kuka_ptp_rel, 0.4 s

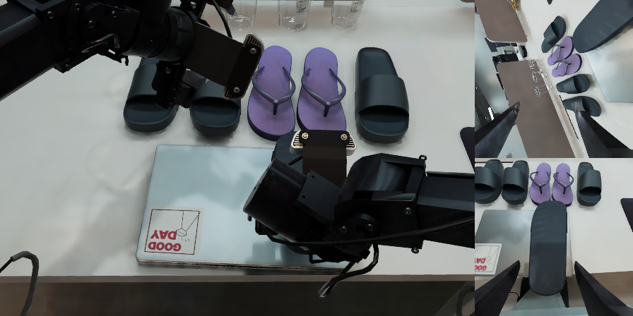R joints 63 79 56 -47 40 60, 222 -95 135, 66 -4 -75, -5 -100 1, 87. L joints -37 90 89 -37 -1 92, 376 34 281, 62 -47 -63, -50 39 -78, 87. Camera -119 12 674, 62 -1 -79, 0 -100 1

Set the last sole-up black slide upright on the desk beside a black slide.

R: PTP_REL {A1 -1.35, A2 2.36, A3 -6.60, A4 11.32, A5 0.75, A6 -1.80}
R: GRIP(87.8)
L: PTP_REL {A1 0.18, A2 0.04, A3 0.14, A4 -0.03, A5 0.12, A6 0.13}
L: GRIP(87.6)
